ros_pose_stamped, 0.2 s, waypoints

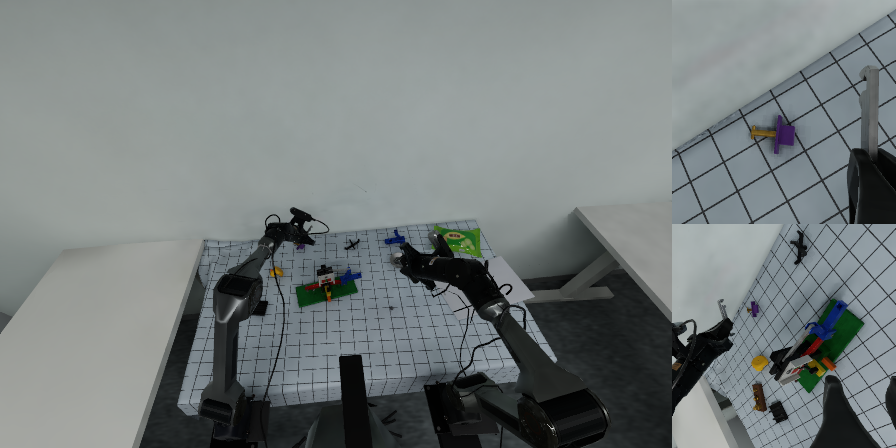R 297 -180 328, 57 38 -73, -53 -51 -68, 28. L 562 126 156, 53 -25 -81, -53 -85 -8, 5. Camera -113 7 984, 66 -1 -75, -5 -100 -3
right_pose: {position: {x: 0.2974, y: -0.1802, z: 0.3282}, orientation: {x: -0.846, y: 0.385, z: -0.195, w: 0.313}}
right_gripper: {position: 0.0276}
left_pose: {position: {x: 0.5619, y: 0.1259, z: 0.1559}, orientation: {x: 0.912, y: -0.273, z: 0.303, w: 0.047}}
left_gripper: {position: 0.0046}

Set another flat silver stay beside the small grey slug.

right_pose: {position: {x: 0.2856, y: -0.1951, z: 0.3227}, orientation: {x: -0.888, y: 0.295, z: -0.235, w: 0.263}}
right_gripper: {position: 0.0285}
left_pose: {position: {x: 0.5302, y: 0.0616, z: 0.1802}, orientation: {x: 0.874, y: -0.371, z: 0.306, w: 0.068}}
left_gripper: {position: 0.0000}
